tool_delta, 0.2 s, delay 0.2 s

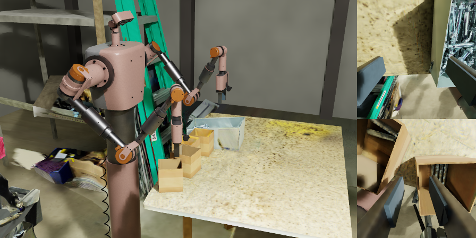R -8 722 1541, 0 100 -1, 3 -1 -100, 31. L 255 657 2128, 2 100 -2, -35 -1 -94, 78. Camera 862, 0 34 94, 100 0 0

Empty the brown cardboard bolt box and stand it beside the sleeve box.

R498502536500464500499 L500500500
